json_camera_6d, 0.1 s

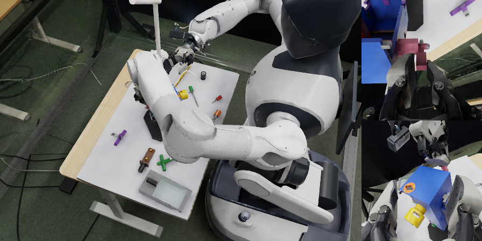R -33 -189 1202, -51 76 -40, -81 -27 53, 69. L -129 -72 1209, -7 38 92, -92 33 -21, 13. Camera 1244, 0 -54 -84
{"right": {"position": [-0.033, -0.189, 1.202], "rotation": [-0.297, -0.591, -0.750, -0.806, -0.267, 0.529], "gripper": 0.069}, "left": {"position": [-0.129, -0.072, 1.209], "rotation": [0.389, 0.861, -0.327, -0.918, 0.335, -0.212], "gripper": 0.013}}

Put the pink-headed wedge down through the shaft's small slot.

{"right": {"position": [-0.033, -0.189, 1.202], "rotation": [-0.297, -0.590, -0.751, -0.806, -0.267, 0.528], "gripper": 0.070}, "left": {"position": [-0.129, -0.072, 1.209], "rotation": [0.390, 0.861, -0.326, -0.918, 0.335, -0.212], "gripper": 0.011}}
